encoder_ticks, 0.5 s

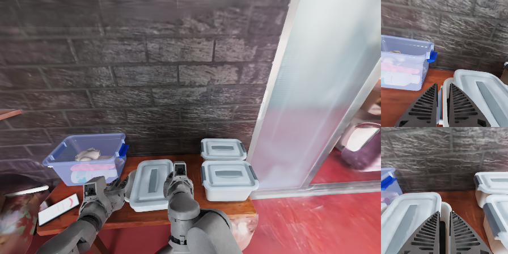R joints -85 1 -43 -125 16 -48 -46, 341 77 167, 84 13 -53, 11 -99 -7, 22. L joints 115 3 -12 -138 -18 28 1, 317 301 161, 92 3 -40, 10 -99 14, 28. Base. Camera -114 24 703, 84 -1 -54, -1 -100 1
1079,2065,1562,625,2233,1505,1521,22,3356,2078,1915,473,1839,2367,2055,28,0,0,2048

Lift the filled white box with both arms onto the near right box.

1043,2015,1606,592,2258,1557,1575,27,3355,2076,1922,477,1843,2361,2060,28,0,0,2048
